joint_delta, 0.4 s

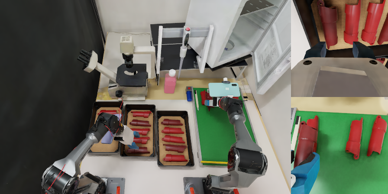R joints -10 88 -65 6 35 125, 429 -341 117, 59 -7 -80, -4 -100 6, 32. L joints -24 76 -55 -14 65 31, 202 90 103, 9 -29 -95, 99 -7 11, 45. Camera -117 25 1007, 56 2 -83, 1 -100 -2

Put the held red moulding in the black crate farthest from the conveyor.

R575409559459530492494 L463519432509509529499
